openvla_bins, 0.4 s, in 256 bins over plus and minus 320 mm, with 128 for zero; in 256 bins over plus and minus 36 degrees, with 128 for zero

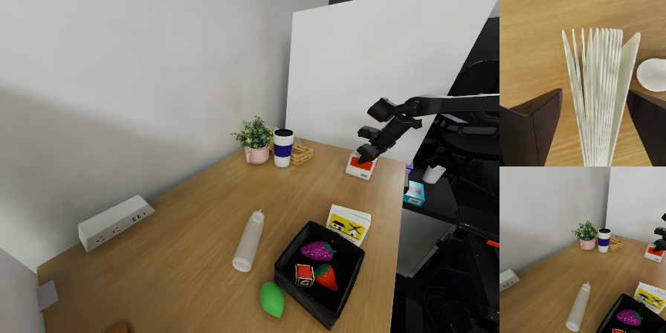R 459 -28 692, -18 63 75, 81 -34 48, 50. Camera 652, -4 -85 -53

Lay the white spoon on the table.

130 122 121 128 128 128 147
